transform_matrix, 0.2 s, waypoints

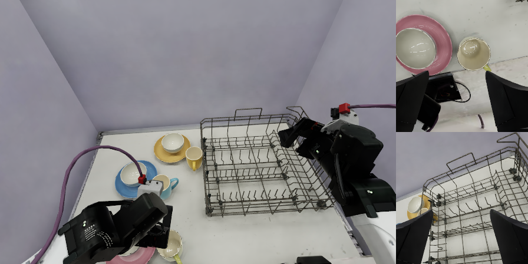R 325 -300 369, 97 -4 -23, -13 -92 -38, 88. L 133 160 219, 48 -12 -87, -21 -98 1, 87. Camera -44 15 812, 69 -3 -73, -7 -100 -3
right matrix: 0.195 -0.129 0.972 0.325 -0.397 -0.917 -0.042 -0.300 0.897 -0.378 -0.230 0.369; gripper: 0.088
left matrix: 0.852 -0.212 0.479 0.133 -0.177 -0.977 -0.117 0.160 0.493 0.015 -0.870 0.219; gripper: 0.087

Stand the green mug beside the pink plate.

right matrix: 0.194 -0.129 0.973 0.325 -0.397 -0.917 -0.042 -0.299 0.897 -0.378 -0.229 0.369
left matrix: 0.843 -0.237 0.483 0.132 -0.192 -0.971 -0.141 0.158 0.502 0.027 -0.864 0.230; gripper: 0.088
